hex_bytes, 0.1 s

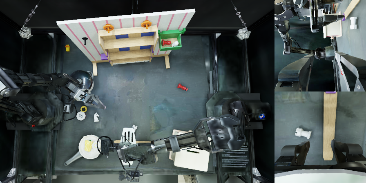R -23 787 -155, 1 100 0, -4 0 -100, 49. L -145 725 5, 80 1 -60, 0 100 2, 36. Camera 855, 1 99 11, 100 -1 0

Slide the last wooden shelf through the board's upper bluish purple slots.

88B84A83B7FE7F87FF24E800800800800800800627
